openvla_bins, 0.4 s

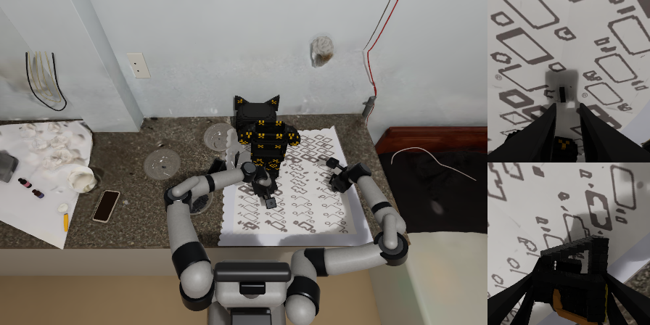R 431 98 1212, -16 41 90, 69 -60 39, 69. L 88 145 1204, 0 55 83, -97 20 -14, 27. Camera 1140, 0 -54 -84

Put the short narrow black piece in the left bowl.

128 128 128 128 128 128 81 128 130 131 128 128 128 78
